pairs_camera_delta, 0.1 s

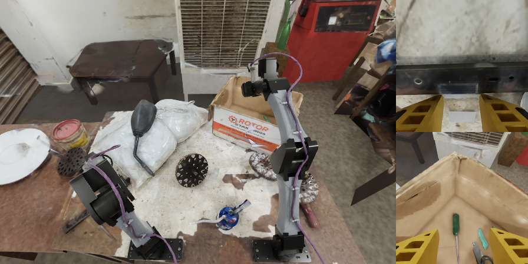R 245 -201 881, -6 -21 98, 98 -21 2, 49. L -348 269 848, 2 63 77, 73 -54 42, 34. Camera 840, -1 -63 -78

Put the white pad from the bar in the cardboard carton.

R: position x=-1 y=+4 z=+3 rotation rx=-1.1 ry=-0.5 rz=-0.3 grip=+1 | L: position x=+0 y=-3 z=-3 rotation rx=+0.0 ry=+0.1 rz=+0.1 grip=-5
